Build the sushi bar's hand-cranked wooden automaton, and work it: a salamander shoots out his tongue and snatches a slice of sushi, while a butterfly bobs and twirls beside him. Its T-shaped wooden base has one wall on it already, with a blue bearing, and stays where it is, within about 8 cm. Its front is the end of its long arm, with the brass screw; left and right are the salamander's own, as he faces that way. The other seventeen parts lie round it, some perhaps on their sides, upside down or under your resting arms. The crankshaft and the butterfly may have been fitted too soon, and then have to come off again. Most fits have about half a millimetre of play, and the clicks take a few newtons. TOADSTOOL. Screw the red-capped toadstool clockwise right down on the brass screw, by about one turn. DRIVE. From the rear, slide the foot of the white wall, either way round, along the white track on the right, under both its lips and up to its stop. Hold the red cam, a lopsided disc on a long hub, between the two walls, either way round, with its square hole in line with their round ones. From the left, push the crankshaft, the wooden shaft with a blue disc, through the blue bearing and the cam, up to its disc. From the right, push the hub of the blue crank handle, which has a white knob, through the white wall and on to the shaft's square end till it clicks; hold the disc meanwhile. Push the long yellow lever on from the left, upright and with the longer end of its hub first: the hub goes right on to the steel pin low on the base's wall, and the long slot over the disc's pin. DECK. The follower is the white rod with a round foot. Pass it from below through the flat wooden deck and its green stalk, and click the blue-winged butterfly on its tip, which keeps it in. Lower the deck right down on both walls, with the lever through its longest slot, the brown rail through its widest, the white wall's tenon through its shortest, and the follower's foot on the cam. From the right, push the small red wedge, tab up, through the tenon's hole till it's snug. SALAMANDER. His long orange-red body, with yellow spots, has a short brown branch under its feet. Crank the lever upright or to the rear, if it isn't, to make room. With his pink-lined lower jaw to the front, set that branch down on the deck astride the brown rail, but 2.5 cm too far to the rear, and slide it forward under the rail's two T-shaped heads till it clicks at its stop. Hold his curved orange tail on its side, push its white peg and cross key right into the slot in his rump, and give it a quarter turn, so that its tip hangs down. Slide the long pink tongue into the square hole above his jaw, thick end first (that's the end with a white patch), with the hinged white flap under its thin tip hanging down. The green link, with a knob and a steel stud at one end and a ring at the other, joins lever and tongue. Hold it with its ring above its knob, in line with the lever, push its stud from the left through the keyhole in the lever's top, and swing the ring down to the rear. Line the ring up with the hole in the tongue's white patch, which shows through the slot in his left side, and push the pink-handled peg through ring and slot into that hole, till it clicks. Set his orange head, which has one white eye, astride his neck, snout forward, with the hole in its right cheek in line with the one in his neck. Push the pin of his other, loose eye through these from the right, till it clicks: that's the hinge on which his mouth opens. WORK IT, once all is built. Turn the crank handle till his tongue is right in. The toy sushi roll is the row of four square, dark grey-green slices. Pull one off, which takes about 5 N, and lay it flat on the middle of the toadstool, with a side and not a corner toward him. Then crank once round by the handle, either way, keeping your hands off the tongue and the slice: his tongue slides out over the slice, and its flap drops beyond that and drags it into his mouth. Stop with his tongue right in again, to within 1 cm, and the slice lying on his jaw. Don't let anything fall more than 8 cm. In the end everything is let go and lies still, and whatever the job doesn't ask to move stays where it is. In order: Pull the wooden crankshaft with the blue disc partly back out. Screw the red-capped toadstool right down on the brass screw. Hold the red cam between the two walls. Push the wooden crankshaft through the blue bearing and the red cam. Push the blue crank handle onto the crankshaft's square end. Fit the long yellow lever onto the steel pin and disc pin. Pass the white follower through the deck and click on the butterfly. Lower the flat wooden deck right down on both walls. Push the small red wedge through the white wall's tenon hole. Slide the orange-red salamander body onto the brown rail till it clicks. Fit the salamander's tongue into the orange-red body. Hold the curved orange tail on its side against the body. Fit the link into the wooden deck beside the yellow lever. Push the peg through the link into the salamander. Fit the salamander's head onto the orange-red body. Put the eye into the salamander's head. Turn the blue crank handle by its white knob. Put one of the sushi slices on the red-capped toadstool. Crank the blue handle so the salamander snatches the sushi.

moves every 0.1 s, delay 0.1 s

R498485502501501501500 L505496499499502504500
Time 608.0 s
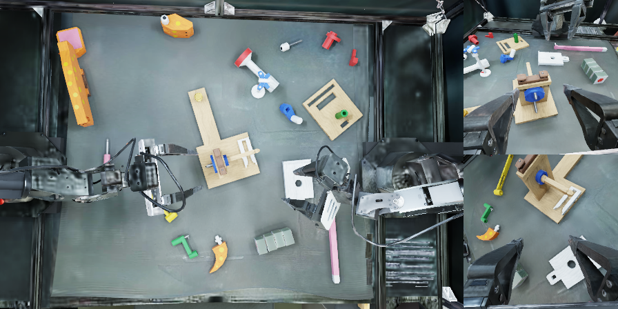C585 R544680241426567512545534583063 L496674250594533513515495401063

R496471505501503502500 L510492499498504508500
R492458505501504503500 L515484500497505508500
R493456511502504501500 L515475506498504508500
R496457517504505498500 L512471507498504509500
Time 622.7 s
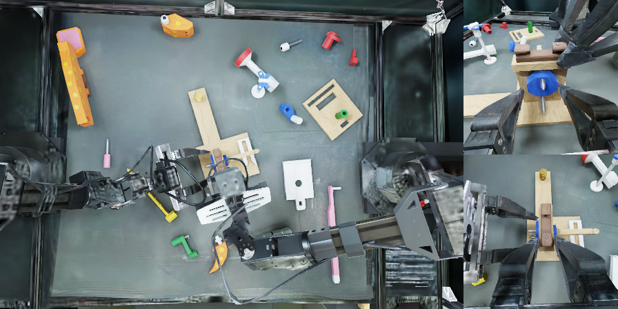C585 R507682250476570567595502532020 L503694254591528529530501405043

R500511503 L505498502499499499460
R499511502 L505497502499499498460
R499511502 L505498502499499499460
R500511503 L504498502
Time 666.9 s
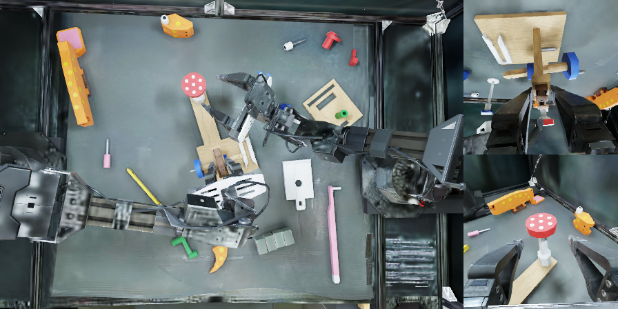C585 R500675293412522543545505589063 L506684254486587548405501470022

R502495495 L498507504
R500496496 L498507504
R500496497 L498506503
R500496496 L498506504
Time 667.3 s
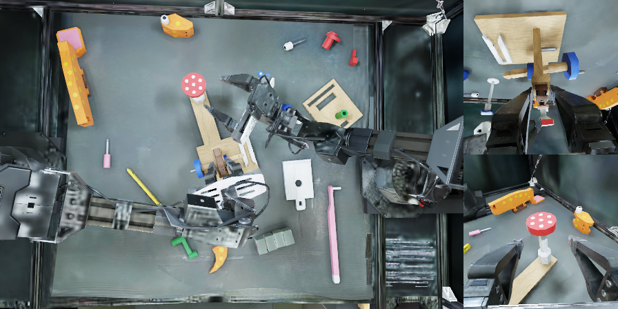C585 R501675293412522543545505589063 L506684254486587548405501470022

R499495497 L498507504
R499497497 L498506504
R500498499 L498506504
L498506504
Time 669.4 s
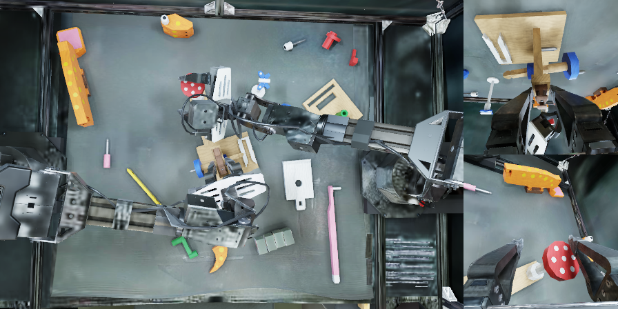C585 R481676291417549527501454589063 L506684255486587548405501470022

R486502508512489486500 L498506503
R488502509512489486500 L498506503
R489500509511489487500 L498506503
R490501509510489487500 L498506503
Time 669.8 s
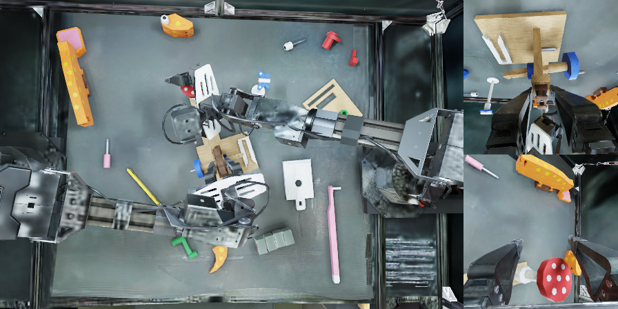C585 R477676290422558522478440577063 L506684255486587548405501470022

R491499510509489488500 L498506503
R492500510509488487500 L498506503
R494500510509488488500 L498506503
R495499509509488488500 L498506503
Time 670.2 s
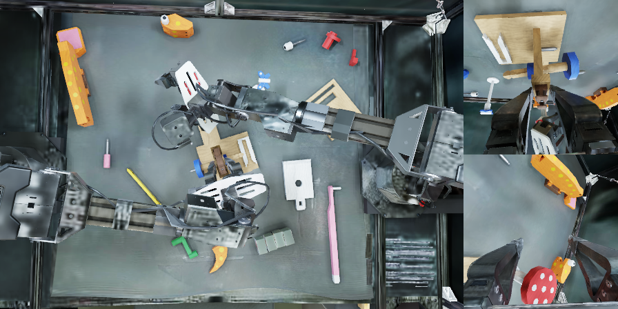C585 R474676291428567518455436562063 L506684255486587548405501470022

R496499509510487488500 L498507503
R497499510510487488500 L498506503
R498499510509487488500 L498506503
R499499510509487488500 L498506503
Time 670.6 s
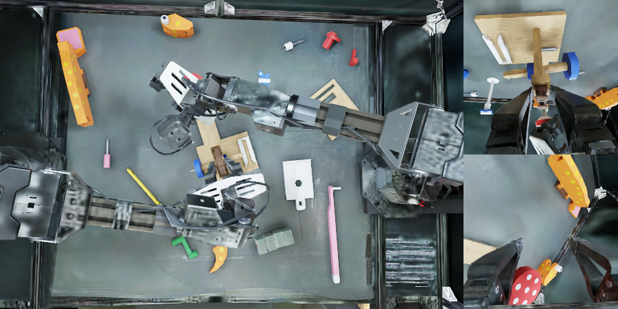C585 R473676291436575515436436543063 L506684255486587548405501470022

R501498510509486488500 L498506503
R502497510509486488500 L498507503
R503496510508486488500 L498506503
R503497510507485488500 L498506503
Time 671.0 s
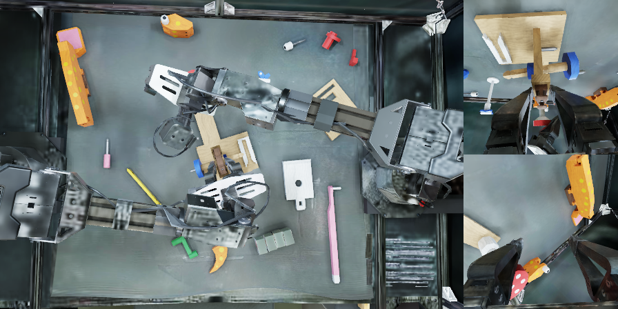C585 R473675292445582512420443520063 L506684255486587548405501470022

R505497511507485489500 L498506503
R506498511507485489500 L498506503
R508496514507485489500 L498507503
R510496515507485488500 L499507502
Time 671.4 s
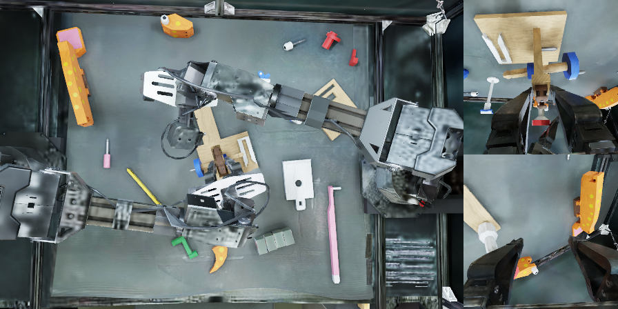C585 R474675291454588508411454495063 L506684255486586548405501470022

R512496517507485488500 L499506502
R512498515506485488500 L498506502
R513498513505485489500 L498507502
R513498512505484489500 L498507502
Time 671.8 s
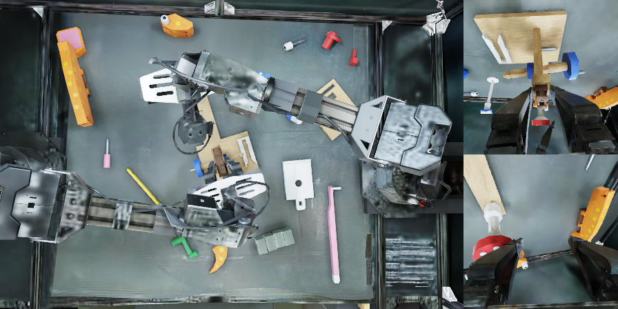C585 R477673292464593507410467471063 L506684255486586548405501470022

R515498513504484488500 L499506502
R517498514504484488500 L499506502
R518499514503484488500 L498507502
R520499515503484487500 L498507502
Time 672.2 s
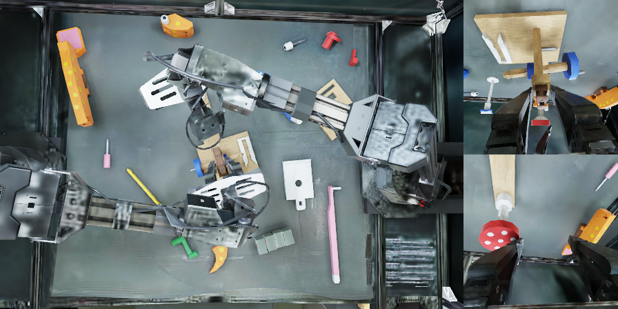C585 R481672292475597505417481447063 L506684255486586548405501470022

R520498514502484488500 L498506503
R518496509501483489500 L499506502
R516496505500484490500 L498507502
R515496506500486491500 L498507503
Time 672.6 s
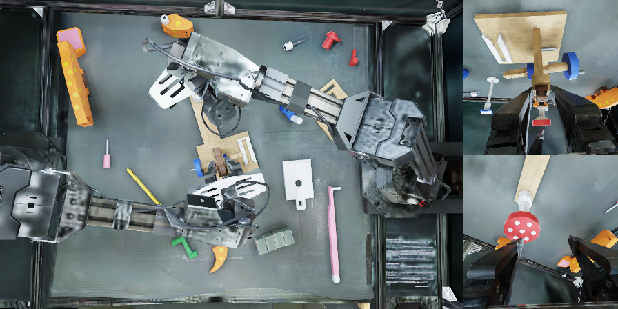C585 R486671294487599503430493429063 L506684255486586548405501470022

R514497506500489492500 L498507502
R513498507499491493500 L498506502
R512498506499492494500 L499506502
R512498506499492494500 L499506502
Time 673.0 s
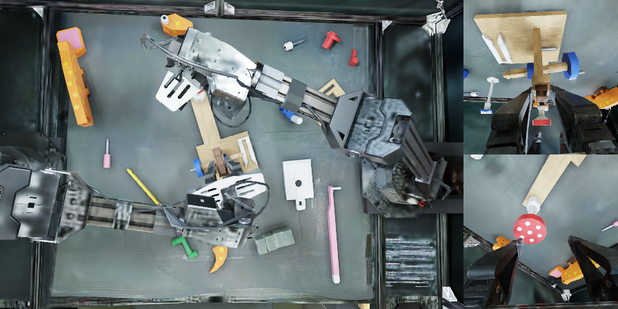C585 R490670294495600501441498419063 L506684255486586548405501470022

R512498506499492494500 L499506502
R509498507499495496500 L498507502
R506499506 L498507503
R504500506 L498507502
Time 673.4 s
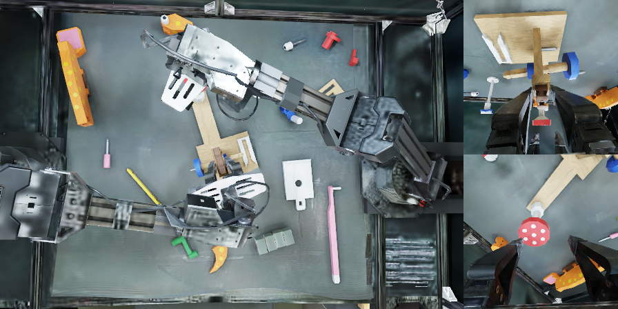C585 R492669294499600500448500414063 L506684255486586548405501470022

R504500506 L498506503
R503500506 L498506502
R503499506 L499506502
R503500505 L499506501
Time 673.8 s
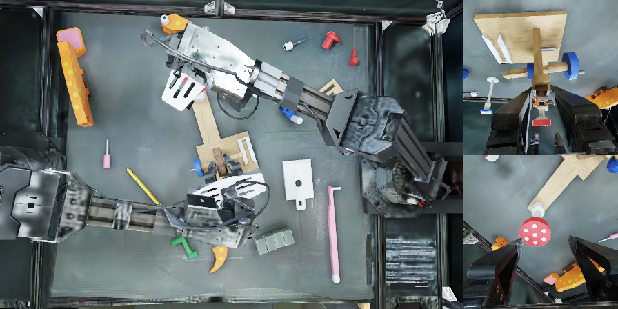C585 R492669295499600500448500415063 L506684255486586548405501470022

R502500504 L498506502
L498507502
L498507502
L499506502
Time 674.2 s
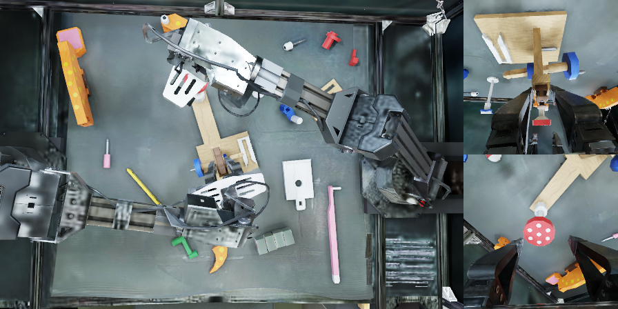C585 R493669296500600500447500415063 L506684255486586548405501470022

L499506502
L498507502
L498507502
L498506502
R500506501 L499506502
R499512503 L499506502
R500518504500501500500 L498506502
R500517504 L498507502
R501512504 L498506502
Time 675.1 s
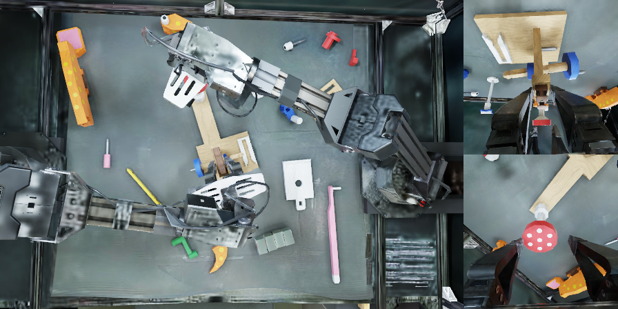C585 R492675297500600500447500415063 L506684255486586548405501470022

R501511504 L499506502
R501505502 L499505502
R501500501501501500495 L498507502
R501497500501501500495 L498507503
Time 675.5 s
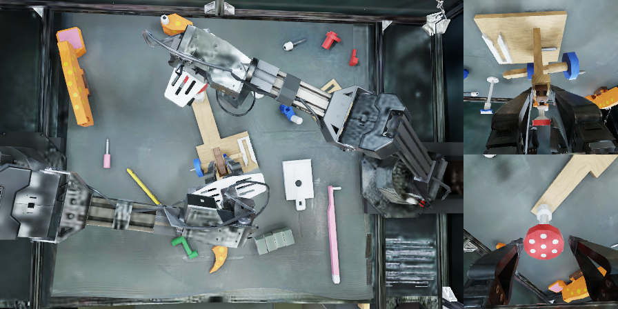C585 R492679298500600500447500416061 L506684255486586548405501470022

R501497499500501500494 L498506502
R501497499500500500494 L498506502
R501496499500500501494 L499506502
R500497499500501501494 L499506502
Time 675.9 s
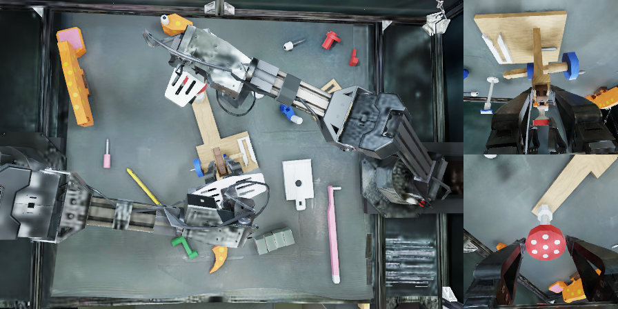C585 R493679298501600500446501416052 L506684255486586548405501470022

R500496499500500501494 L498506502
R500495500500500501495 L498507502
R500495500500500501495 L498507502
R500496497501500501507 L499506502
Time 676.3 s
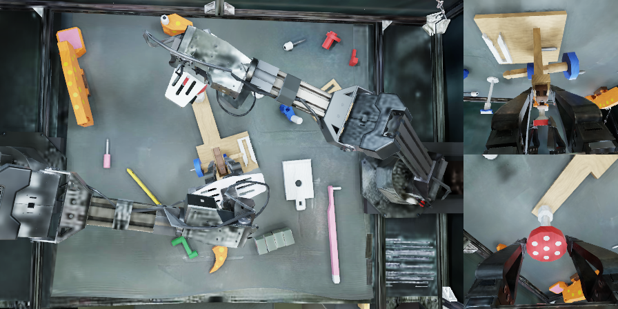C585 R493679298501600500446500416052 L506684255486586548405501470022

R501497494 L499506502
R500499494 L498507502
R499502496500506500500 L498507502
R499504496499513500500 L498507502
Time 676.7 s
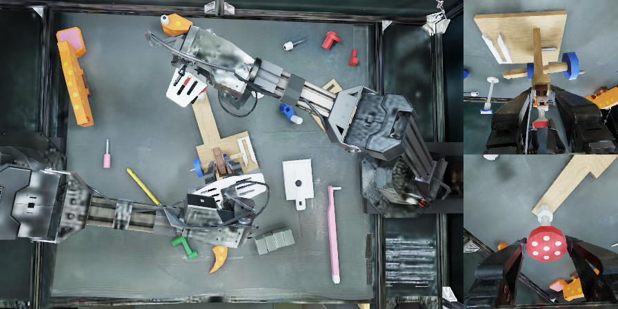C585 R493678298500600501443500418052 L506684255486586548405501470022

R499503496499530500500 L499506502
R499502495500544500500 L499506502
R499501496500550500500 L498507502
R498501496500552500500 L498507502
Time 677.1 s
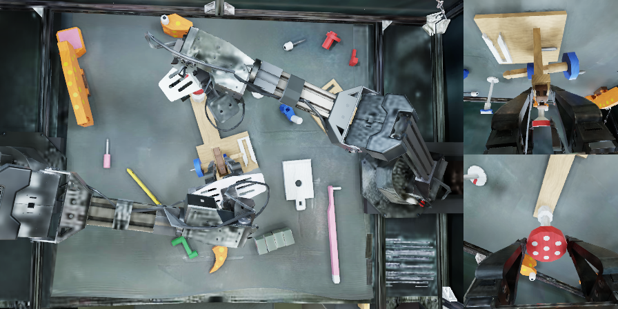C585 R493679298500600501410500456052 L506684255486586548405501470022

R498500496499551500500 L499506502
R497501497499552501500 L499506502
R497504496499538500500 L499506501
R496506497500525500500 L498506502
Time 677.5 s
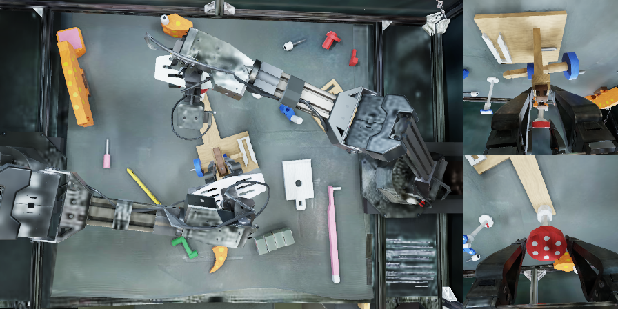C585 R494678297500600500402500519052 L506684255486586548405501470022

R496507496500532500500 L499507502
R495507496499544500500 L498507502
R496506497499550500500 L498507502
R495508497499552500500 L499506501
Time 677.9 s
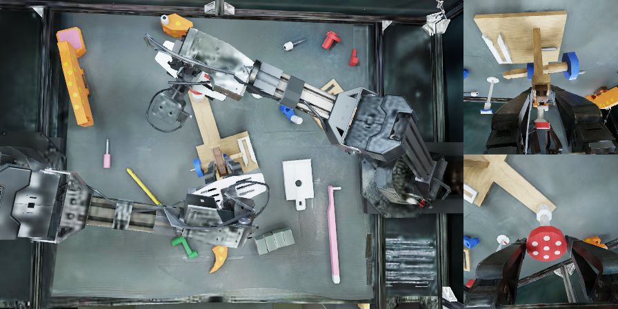C585 R494677297500600501424499565052 L506684255486586548405501470022

R496509497499552500500 L498506502
R496510498499552500500 L498507502
R496511497499538500500 L498507501
R495511498499525500500 L499506502
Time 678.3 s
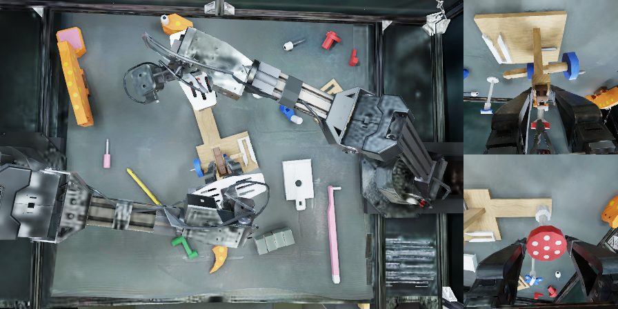C585 R494677297500600500479499598051 L506684255486586548405501470022

R495510499499532500500 L499506502
R495510498499544500500 L498507502
R496509499499551500500 L498507502
R496509498499552500500 L498507502
